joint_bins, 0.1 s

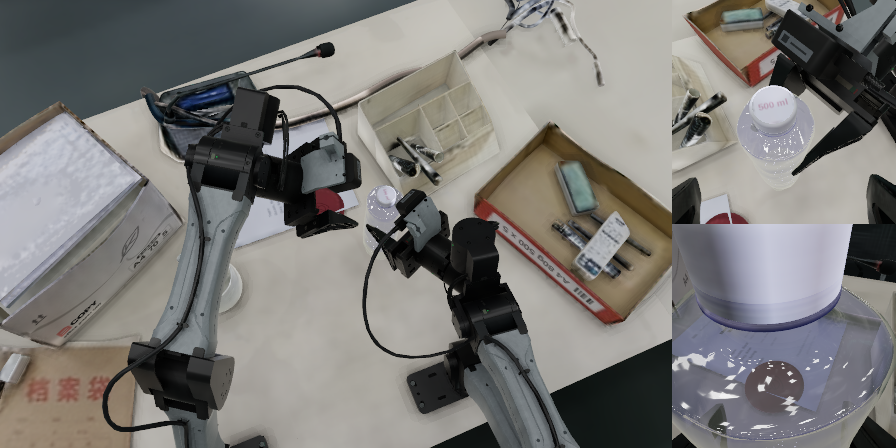R joints -6 36 20 -7 -29 -11, 269 -178 187, 85 39 -35, 41 -91 -1, 58. L joints -34 118 127 -80 50 65, 291 -117 288, -25 -75 -61, -95 30 2, 81. Camera 8 9 1082, 30 -11 -95, -36 -93 0

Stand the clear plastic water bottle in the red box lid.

121 127 130 126 123 126 125 131 118 115 135 125 120 214
